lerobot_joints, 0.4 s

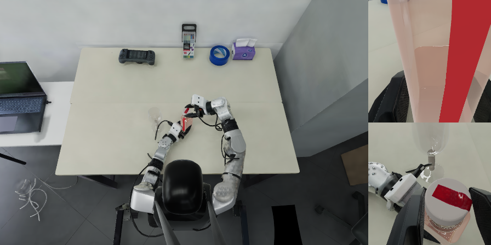R joints -89 -36 60 52 49 15 72, 391 -13 185, 7 85 -53, 100 -8 -1, 38. L joints -33 3 -13 33 -5 -5 -20, 393 -16 42, 75 -64 -15, -65 -76 0, 43. Camera -48 10 1067, 40 -1 -92, 1 -100 2
{"right_j1.pos": -88.9, "right_j2.pos": -35.9, "right_j3.pos": 60.3, "right_j4.pos": 52.2, "right_j5.pos": 48.8, "right_j6.pos": 14.9, "right_j7.pos": 71.8, "right_grip.pos": 46, "left_j1.pos": -33.1, "left_j2.pos": 2.9, "left_j3.pos": -13.0, "left_j4.pos": 32.8, "left_j5.pos": -5.0, "left_j6.pos": -5.1, "left_j7.pos": -20.2, "left_grip.pos": 52}

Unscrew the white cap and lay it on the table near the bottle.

{"right_j1.pos": -84.8, "right_j2.pos": -44.7, "right_j3.pos": 59.3, "right_j4.pos": 36.3, "right_j5.pos": 52.5, "right_j6.pos": 19.7, "right_j7.pos": 65.3, "right_grip.pos": 0, "left_j1.pos": -33.1, "left_j2.pos": 2.9, "left_j3.pos": -13.0, "left_j4.pos": 32.8, "left_j5.pos": -5.0, "left_j6.pos": -5.1, "left_j7.pos": -20.2, "left_grip.pos": 0}
